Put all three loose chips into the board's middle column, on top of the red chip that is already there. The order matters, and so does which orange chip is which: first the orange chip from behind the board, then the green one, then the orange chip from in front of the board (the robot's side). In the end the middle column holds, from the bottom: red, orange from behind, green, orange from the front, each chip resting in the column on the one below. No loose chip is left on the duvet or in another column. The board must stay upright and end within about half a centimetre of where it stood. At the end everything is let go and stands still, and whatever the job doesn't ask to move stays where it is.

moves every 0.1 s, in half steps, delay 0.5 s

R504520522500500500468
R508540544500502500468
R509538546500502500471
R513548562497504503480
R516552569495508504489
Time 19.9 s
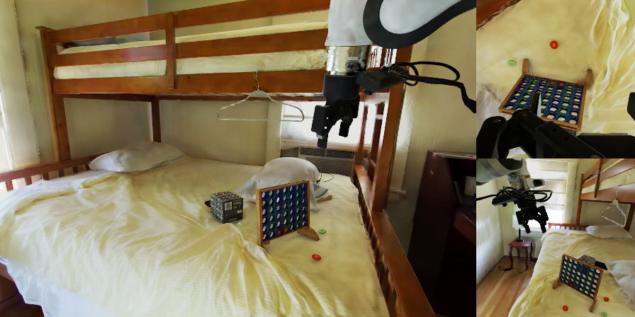C512 R560522393508595529421524443089e649456299

R519556578494510507500
R522560581490514508500
R522562581486518509500
R520560576485520512500
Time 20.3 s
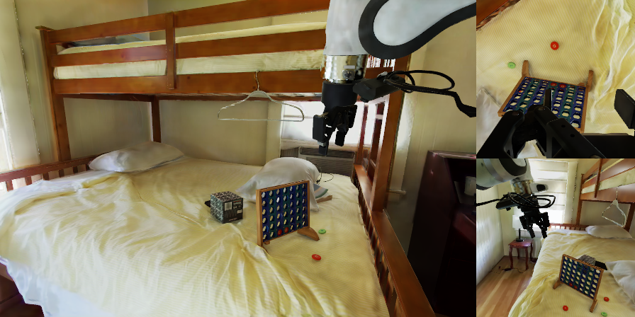C512 R560526396508596527420523444064e648455301

R520558574482522513500
R520554574482524515500
R518548575482522513500
R520548576482524513500
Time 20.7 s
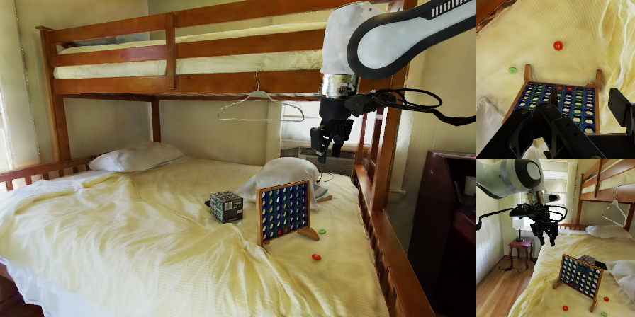C512 R564535406507597523416518449057e644454306

R521548578482524513500
R520546576482524515500
R525546578482524515500
R528546579482526515500
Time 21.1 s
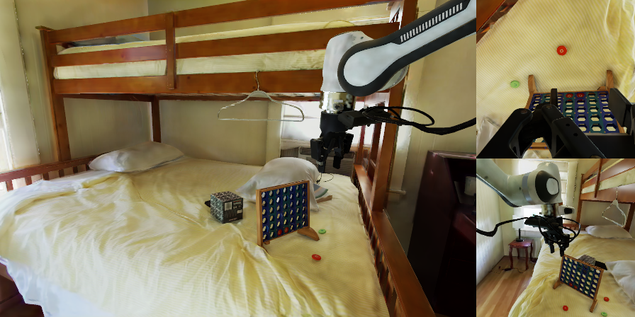C512 R568544414505599516410511457057e640453313

R527542575483524513500
R528544579483526513500
R530544579483528513500
R528540575485526512500
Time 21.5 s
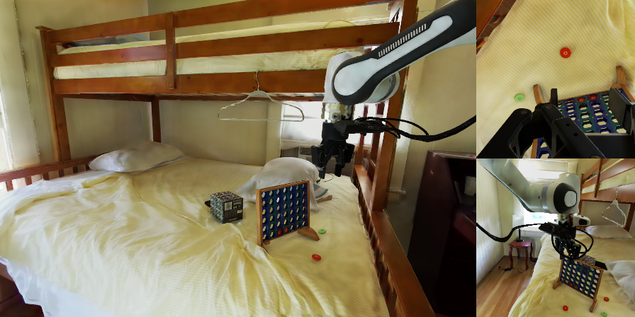C512 R574553425500600505404502471057e636454324

R531542576483526513500
R532542578483528513500
R527536571483526513500
R528538575481528512500
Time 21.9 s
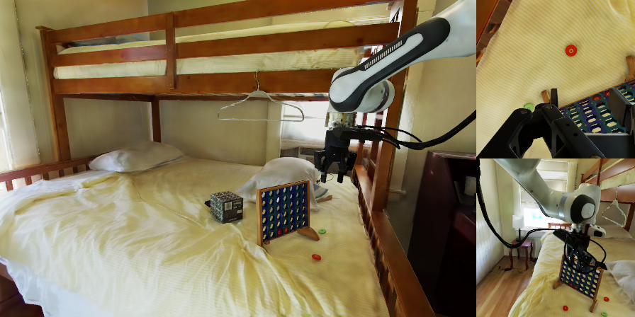C512 R580560434495600497401494486057e632455333

R527540575481528512500
R523534571483526511500
R520538574481530512500
R517542577481532512500
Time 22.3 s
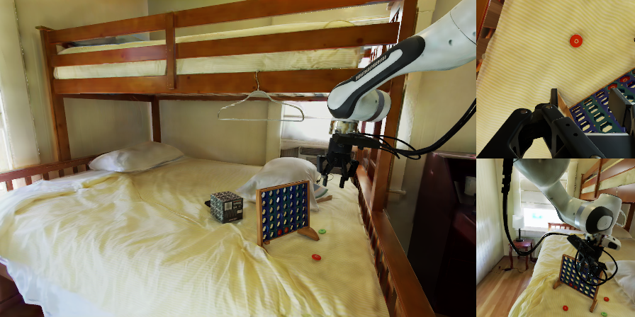C512 R585567444488599491401489502057e630458343

R512536570483530511500
R508540576483534511500
R501544581481538512500
R497536572483532511500
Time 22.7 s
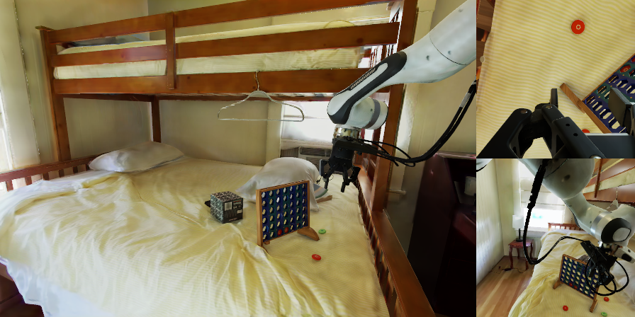C512 R590573452483598487402485516057e628462353

R492542576483534511500
R485546578481538512500
R483536568483532511500
R478542572483534511500
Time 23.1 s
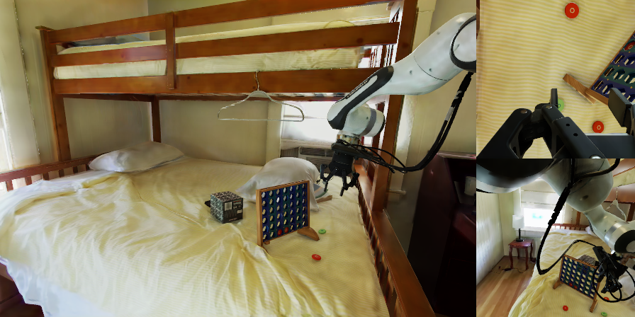C512 R593579461475595483407481531057e627468363

R473546575482538513500
R474536566485534512500
R469542565483536513500
R464546567482538515500
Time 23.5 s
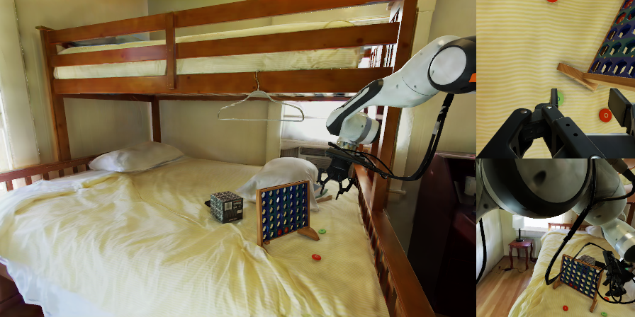C512 R593586471468593482415479548057e626477373

R464536558484532515500
R461542562484534515500
R458546565485538516500
R463538555486532514500
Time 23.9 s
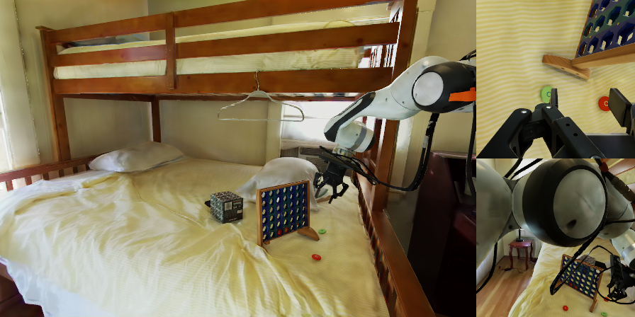C512 R591595481460590482426479564057e626487382

R462546557488530513500
R460550558490528512500
R458550559492526512500
R465542554495522508500
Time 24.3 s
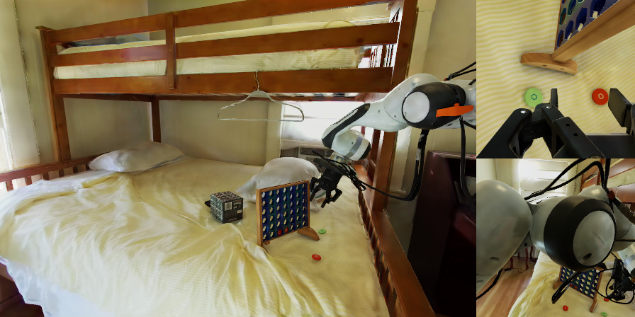C512 R587602488452586484439480577057e626497388

R471538547497516508500
R475530542498512505500
R479526536500510504500
R482520531500508504500
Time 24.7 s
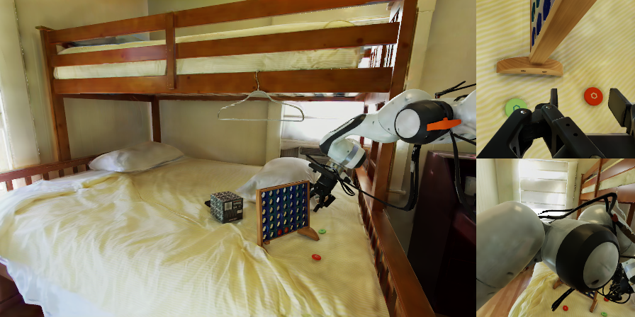C512 R582609493446583486451483585057e626506392

R485518527500508504500
R487514527500508504500
R486512525500506504500
R486512525500506504500
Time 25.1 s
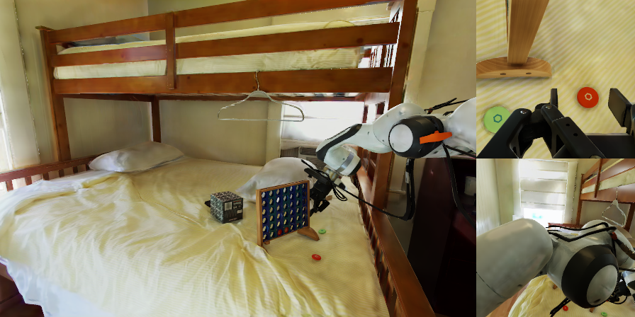C512 R578616497444582487456484588057e626515395

R487512522500506504500
R490506519500506504500
R493502515500506504500
R494496513500506504500
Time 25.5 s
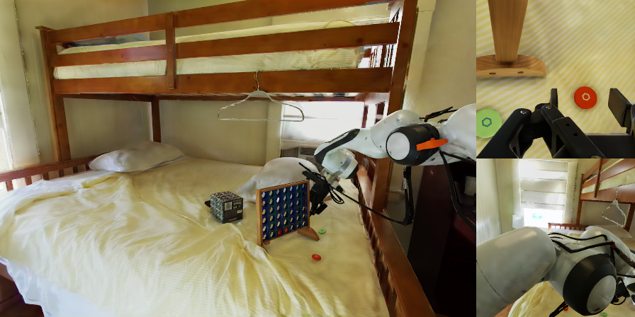C512 R577619499444582488457484589057e625519396

R494494513500506504500
R494494513500506504500
R494494513500506504500
R496496512
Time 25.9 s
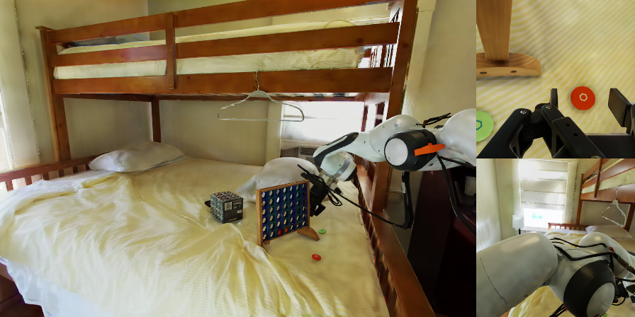C512 R576622500443582488458483589057e625523397

R498498507
R500500504
hold
hold
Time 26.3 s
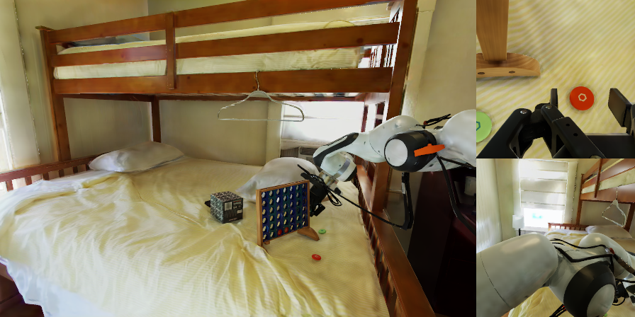C512 R575622501443581489458483589057e625524397

hold
hold
hold
R496514500
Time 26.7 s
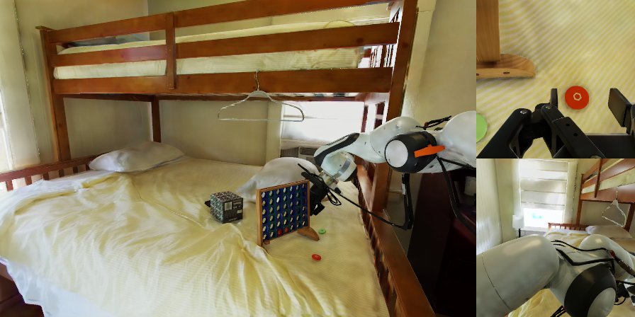C512 R575621502441580490460483590057e626525397

R491524499501500497500
R489532500
R488534502502500495500
R490524502
R493520503
R497518503
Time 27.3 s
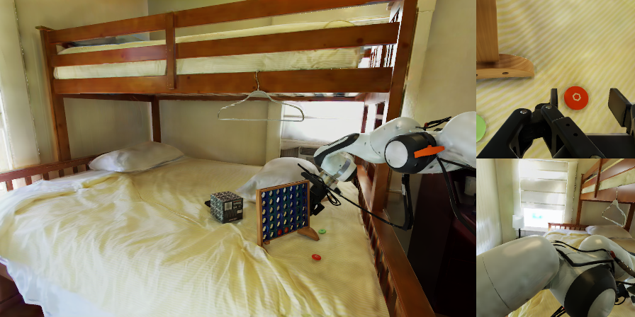C512 R575622502441580490461483590057e626526397

R500518504
R500522504
R500522504
R499518503
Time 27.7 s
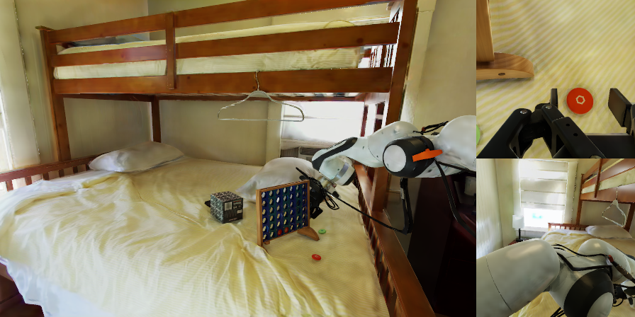C512 R573626502441580490461483590057e625528397

R499512503
R499506503
hold
hold
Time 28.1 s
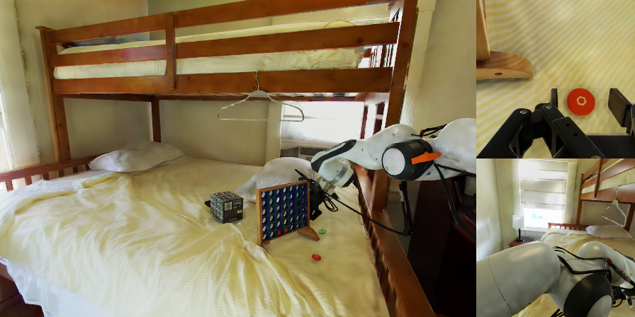C512 R573628502442581490461483590057e625530397

hold
R502504499
R502504499
R504504499
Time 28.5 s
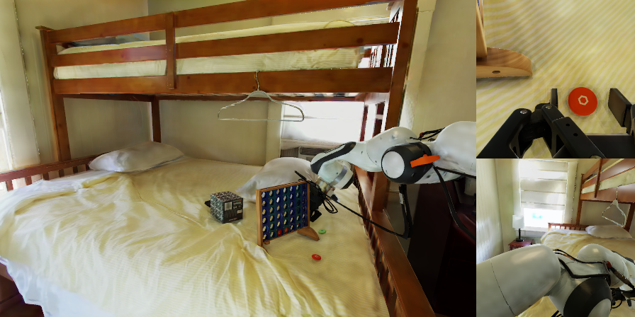C512 R573630502442581490461482590057e625532397

R504504500
R504506500
R504504500501500497460
R503504501499500498460
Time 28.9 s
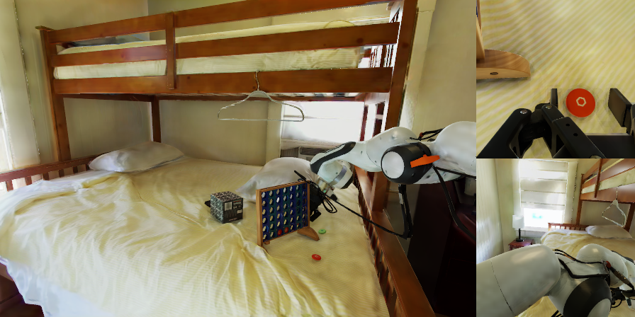C512 R572630502442581491461482590057e624532397

R502502499500500500460
R502502499500500500460
R503502497500500500464
R503502497500500500470
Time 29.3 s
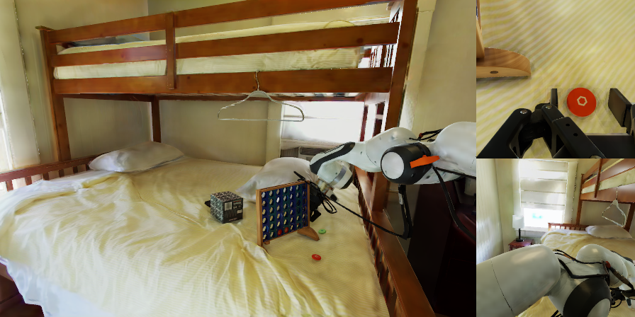C512 R572630503443581491460482590056e624533397

R503502497500500500470
R503502497500500500470
R503502497
R503502497
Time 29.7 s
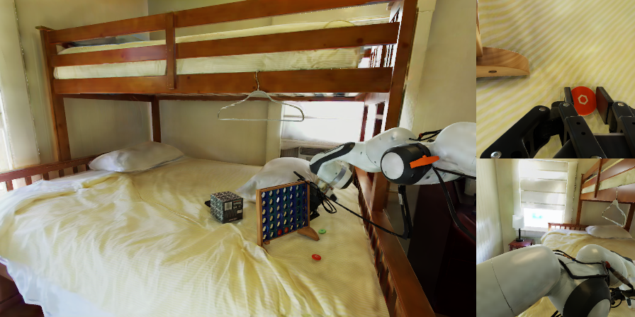C512 R572630503443582491461482590031e624533397

R503502497
R503502497
R507472495502498499490
R512440491504496499490
R515408490513484495490
R516380485521470494490
R516372481529462491490
R516376475530456489490
R518386469532454488490
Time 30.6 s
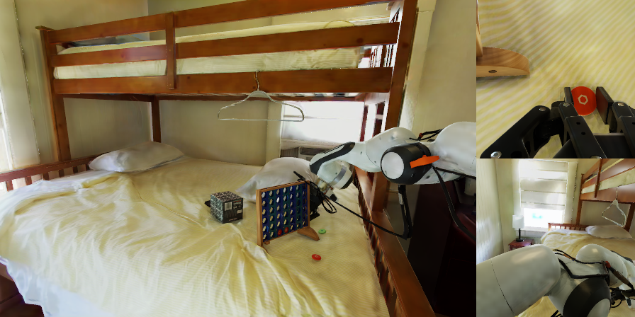C512 R573630503443582491461482590031e624531397

R518394468534454487490
R518398468534454487490
R519398467534454487490
R519396467533452485490
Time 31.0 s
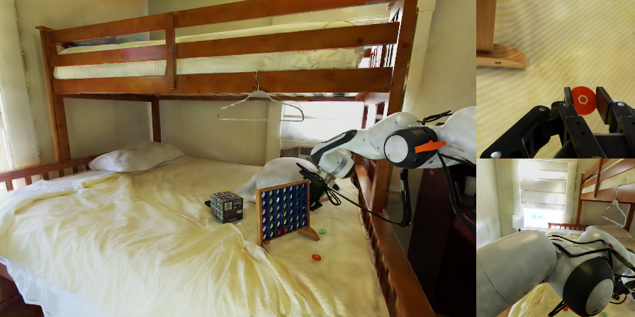C512 R575617505446584495451473583031e624520396

R519394467535452485490
R516392464535454485490
R514394463535454485490
R506394455535454485490
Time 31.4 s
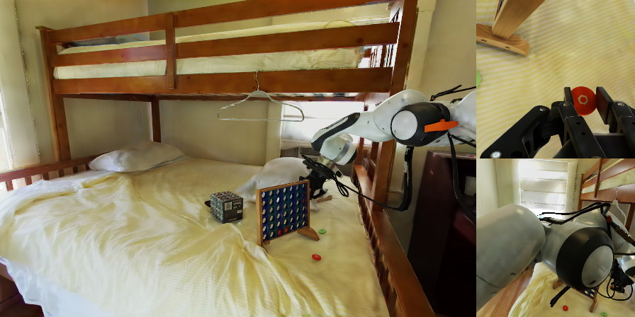C512 R577603504452588499433464565031e624505392

R502396450535452485490
R492402439535452485490
R483408432534452483490
R470420421534452483490
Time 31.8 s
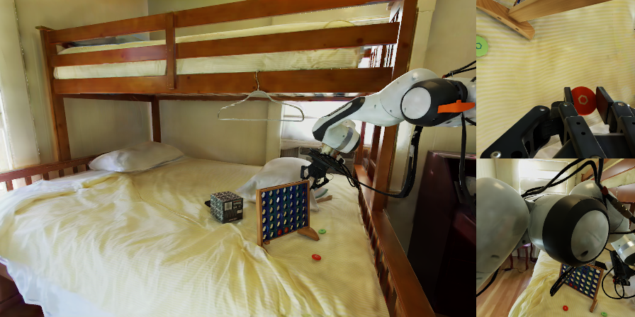C512 R579589502458590505419460542031e624493385

R459428415532452483490
R451440410532452483490
R446448409534452483490
R444458410534452483490
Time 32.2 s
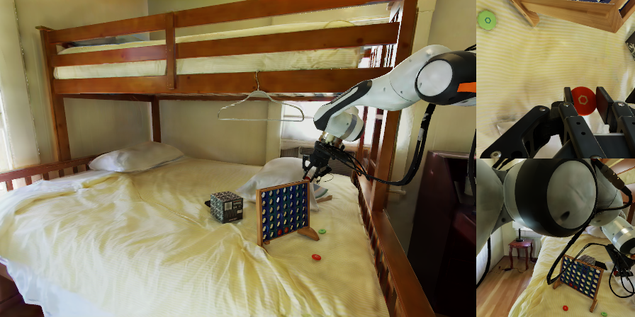C512 R580577499462592512410460520031e624483378

R442462411534452483490
R439468414533452481490
R438472417533452481490
R438478421530456482490
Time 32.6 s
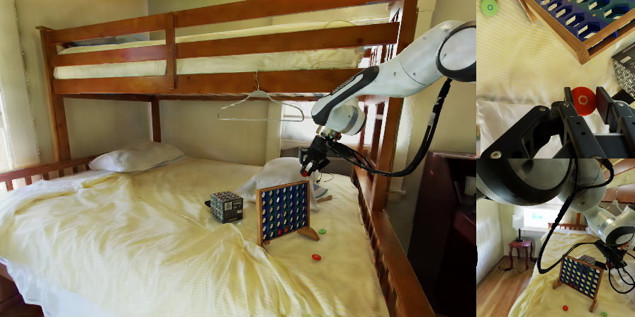C512 R573567490467592521406468490031e623472366

R443482430527460486490
R452484441523466487490
R470482460516476492490
R476488471511484494490
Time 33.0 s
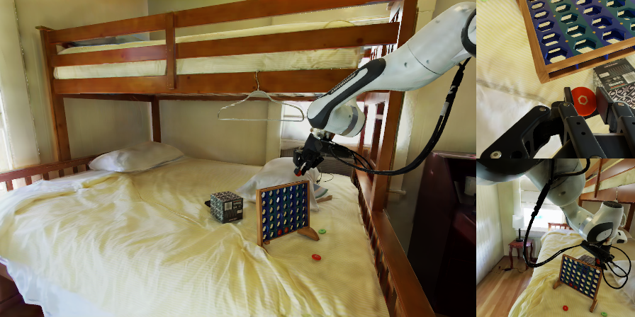C512 R563564479469590529408480465031e623465357

R480490480507488495490
R477494483507490495490
R475494486506492498490
R476494488504494499490
